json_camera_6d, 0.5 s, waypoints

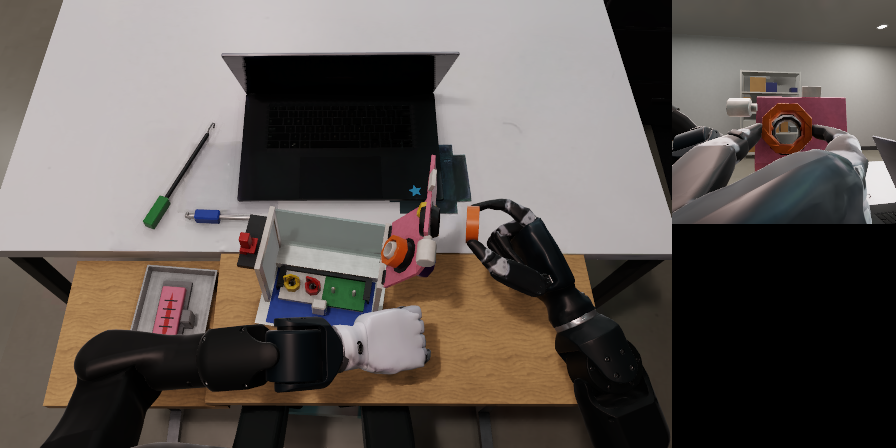R 164 5 655, -93 -29 -23, 16 -88 45, 40, tips 11 88 164, 11 149 178, -5 101 117, -19 108 113, -38 117 110. L 86 183 802, 3 26 96, 100 2 -4, 33, tips 10 100 159, 11 158 162, 26 112 111, 34 109 111, 57 108 108. Camera 880, 0 -47 -88
{"right": {"position": [0.164, 0.005, 0.655], "rotation": [0.333, -0.383, -0.861, 0.163, -0.876, 0.453], "gripper": 0.040, "thumb": [0.011, 0.088, 0.164], "index": [0.011, 0.149, 0.178], "middle": [-0.005, 0.101, 0.117], "ring": [-0.019, 0.108, 0.113], "little": [-0.038, 0.117, 0.110]}, "left": {"position": [0.086, 0.183, 0.802], "rotation": [0.029, -0.965, 0.261, 0.999, 0.019, -0.041], "gripper": 0.033, "thumb": [0.010, 0.100, 0.159], "index": [0.011, 0.158, 0.162], "middle": [0.026, 0.112, 0.111], "ring": [0.034, 0.109, 0.111], "little": [0.057, 0.108, 0.108]}}

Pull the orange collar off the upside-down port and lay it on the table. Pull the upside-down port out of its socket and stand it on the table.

{"right": {"position": [0.163, 0.005, 0.655], "rotation": [0.332, -0.384, -0.862, 0.163, -0.876, 0.453], "gripper": 0.000, "thumb": [0.011, 0.088, 0.164], "index": [0.011, 0.149, 0.178], "middle": [-0.005, 0.101, 0.117], "ring": [-0.019, 0.108, 0.113], "little": [-0.038, 0.117, 0.110]}, "left": {"position": [0.086, 0.183, 0.806], "rotation": [0.026, -0.970, 0.243, 0.999, 0.020, -0.026], "gripper": 0.000, "thumb": [0.010, 0.100, 0.159], "index": [0.011, 0.158, 0.162], "middle": [0.026, 0.112, 0.111], "ring": [0.034, 0.109, 0.111], "little": [0.057, 0.108, 0.108]}}
